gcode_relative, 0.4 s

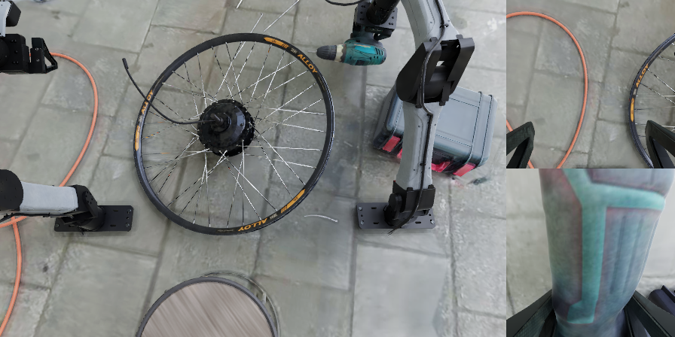R 492 -345 141, 16 2 -99, -17 -98 -5, 55. L 271 446 308, 43 1 -90, 2 -100 0, 98. Camera -166 -27 841, 35 0 -94, -1 -100 -1

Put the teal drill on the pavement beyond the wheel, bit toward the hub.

T1 G91 G1 X0.2 Y0.3 Z-31.7 A-3.0 B2.9 C15.8 S13.8
